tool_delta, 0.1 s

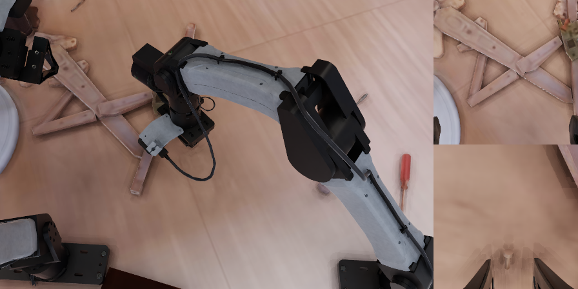R -60 689 390, -2 100 1, -68 -3 73, 32. L -311 460 402, 11 87 48, 97 0 -23, 97. Camera 709, 0 88 48, 100 0 0

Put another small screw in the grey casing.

R504498506501499497501 L500500500500500500501
